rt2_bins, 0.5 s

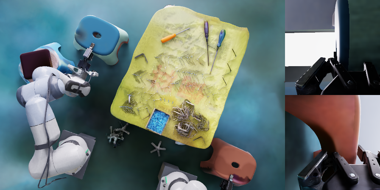R 105 -659 -208, 98 -9 -16, 16 -2 99, 47. L 599 439 -167, 99 -10 0, 0 0 -100, 46. Camera 410 51 1592, 0 0 -100, 33 -94 0

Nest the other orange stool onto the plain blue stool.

0 126 128 152 127 115 127 238 129 127 127 129 128 127 238
